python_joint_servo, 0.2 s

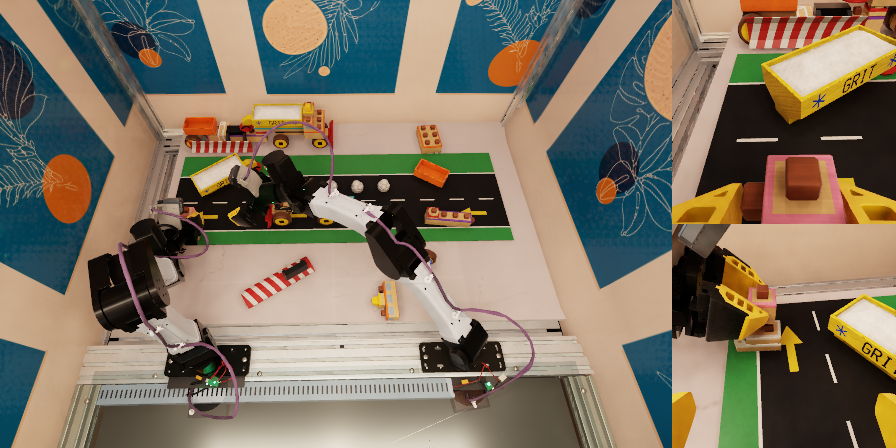R joints 49 143 121 -6 -31 -16, 382 253 131, 12 91 -40, 99 -12 1, 93. L joints 26 92 22 47 26 10, 368 405 75, 93 -3 -36, -3 -100 1, 42. Camera -166 -1 943, 50 -1 -87, -1 -100 0
right.servo_j([0.849, 2.489, 2.115, -0.109, -0.533, -0.287])
right.gripper.move(0.093)
left.servo_j([0.448, 1.607, 0.383, 0.817, 0.447, 0.174])
left.gripper.move(0.042)

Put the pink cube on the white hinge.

right.servo_j([0.858, 2.530, 2.139, -0.139, -0.569, -0.300])
left.servo_j([0.447, 1.632, 0.378, 0.945, 0.495, 0.144])
left.gripper.move(0.000)
